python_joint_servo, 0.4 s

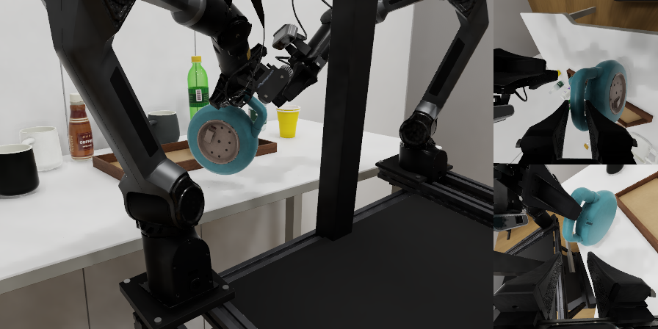R joints 22 69 -46 53 62 -66, 166 -69 185, -5 77 -64, 89 -25 -37, 41. L joints -71 68 -47 43 31 73, 190 15 193, 54 -59 -60, 7 74 -67, 28. Camera -533 597 315, 75 -61 -27, -63 -77 0
right.servo_j([0.384, 1.212, -0.795, 0.932, 1.089, -1.148])
right.gripper.move(0.041)
left.servo_j([-1.242, 1.194, -0.825, 0.743, 0.539, 1.270])
left.gripper.move(0.028)

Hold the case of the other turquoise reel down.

right.servo_j([0.396, 1.239, -0.886, 0.754, 1.181, -1.364])
right.gripper.move(0.042)
left.servo_j([-1.041, 1.305, -1.216, 0.254, 0.947, 1.226])
left.gripper.move(0.000)
